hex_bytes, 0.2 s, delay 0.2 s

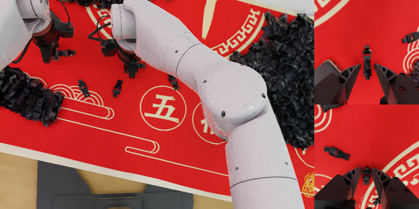R 25 833 360, 0 100 0, -10 0 100, 27. L -205 828 389, 8 100 1, 10 1 -99, 46. Camera 846, 12 96 27, 99 -13 0

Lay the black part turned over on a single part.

8027F67B57FE8177FBD548BB8926A18029A07D366A
